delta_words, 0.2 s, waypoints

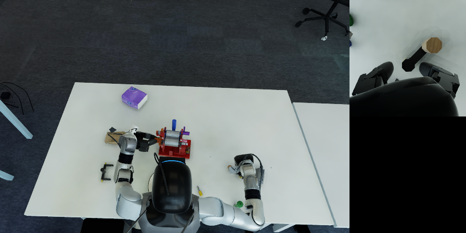R 356 1019 364, 16 94 -30, -20 32 92, 44, tips -16 57 131, -17 109 128, -50 43 60. L -64 916 480, 99 1 -13, 9 68 73, 21, tips 6 67 123, 8 96 129, 45 40 55. Camera 1053, 2 83 56, 100 -3 0

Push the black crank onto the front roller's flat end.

R right 1 down 9 near 4 tipnear 1 open 5t500500500i500500500m500500500 L right 0 close 21t500500500i500500500
